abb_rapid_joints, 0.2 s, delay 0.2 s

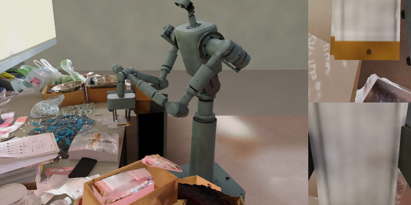R joints 144 -115 -88 -75 -22 112 104, 513 -101 92, 0 1 -100, -99 15 0, 57. L joints -143 -96 145 -86 -39 94 36, 533 5 128, -5 -34 -94, -99 15 0, 83. Base. Head -6 55. Camera 873 1602 821, -30 -89 -34, -95 32 0
T_ROB_R: MoveAbsJ [144.0,-114.8,-88.5,-74.9,-21.8,112.2,103.9], vmax, fine, tool0;
T_ROB_R: g_MoveTo 56.6;
T_ROB_L: MoveAbsJ [-142.6,-95.7,144.9,-85.6,-39.3,93.7,35.5], vmax, fine, tool0;
T_ROB_L: g_MoveTo 82.5;
Set_base [0.0,0.0,0.0];
Set_head [-5.9,54.8];

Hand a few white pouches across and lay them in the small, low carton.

T_ROB_R: MoveAbsJ [143.8,-114.6,-88.5,-75.3,-21.6,112.1,103.5], vmax, fine, tool0;
T_ROB_R: g_MoveTo 45.2;
T_ROB_L: MoveAbsJ [-140.1,-95.7,146.1,-85.2,-36.2,90.7,34.4], vmax, fine, tool0;
T_ROB_L: g_MoveTo 82.2;
